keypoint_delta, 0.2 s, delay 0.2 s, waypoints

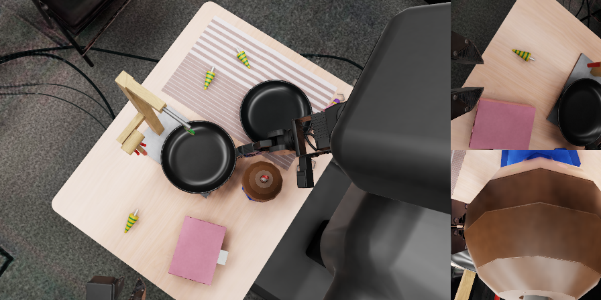R 37 996 202, -79 61 -8, -60 -80 -7, 4. L -209 853 -123, 3 90 43, 100 0 -7, 33. Camera 1058, 0 98 21, 100 0 0

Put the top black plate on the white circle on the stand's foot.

R498514508497496500503504500 L499500500505501500496501501
